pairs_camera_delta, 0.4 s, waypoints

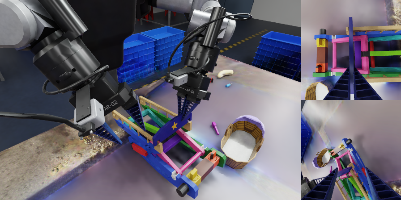R -44 79 409, 55 76 36, -84 52 17, 63. L 97 56 569, -30 94 18, -65 -34 68, 8. Camera 550, 0 -80 -60

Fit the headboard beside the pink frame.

R: position x=+0 y=+0 z=+0 rotation rx=-0.1 ry=+0.0 rz=+0.0 grip=+1 | L: position x=+1 y=+6 z=+3 rotation rx=+0.0 ry=-0.1 rz=-0.1 grip=-8
